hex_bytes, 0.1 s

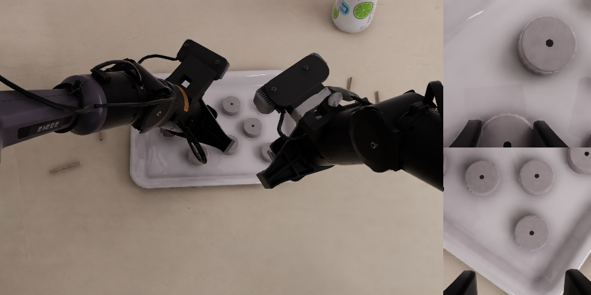R 105 590 279, -28 90 34, 79 1 62, 43. L -16 675 364, 29 89 35, 77 0 -64, 28. Camera 696, 2 91 42, 100 -3 0

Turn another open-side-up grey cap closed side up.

8008008008008008008E67F88038037FC7F97FE923
